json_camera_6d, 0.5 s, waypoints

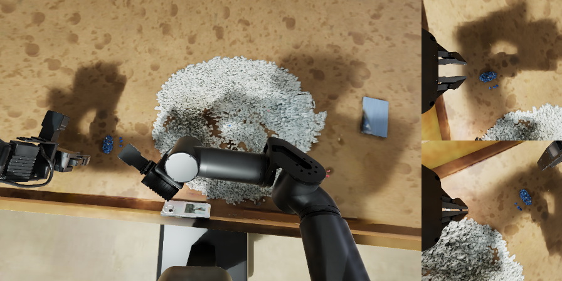R -179 103 718, -25 0 97, 61 -78 16, 4. L -429 58 676, 3 7 100, 96 28 -5, 30. Camera 762, 1 -19 -98
{"right": {"position": [-0.179, 0.103, 0.718], "rotation": [-0.751, -0.631, -0.196, 0.611, -0.776, 0.156], "gripper": 0.004}, "left": {"position": [-0.429, 0.058, 0.676], "rotation": [0.281, -0.958, 0.054, 0.959, 0.278, -0.052], "gripper": 0.030}}

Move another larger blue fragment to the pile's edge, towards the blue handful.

{"right": {"position": [-0.183, 0.107, 0.730], "rotation": [-0.753, -0.627, -0.196, 0.608, -0.779, 0.153], "gripper": 0.000}, "left": {"position": [-0.428, 0.059, 0.676], "rotation": [0.281, -0.958, 0.056, 0.959, 0.278, -0.052], "gripper": 0.030}}
